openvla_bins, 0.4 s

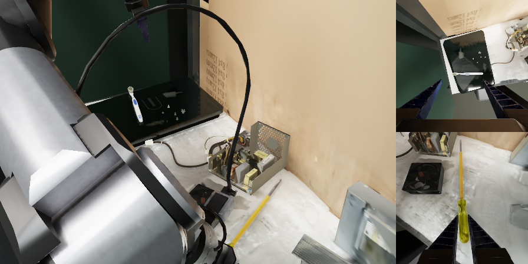R 43 245 866, 34 31 89, 85 31 -43, 24. L -145 -269 1208, 25 75 61, 28 55 -79, 102. Camera 716, 0 -82 -57

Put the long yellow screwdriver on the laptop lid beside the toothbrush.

126 103 105 151 137 115 0 128 128 128 128 128 128 255
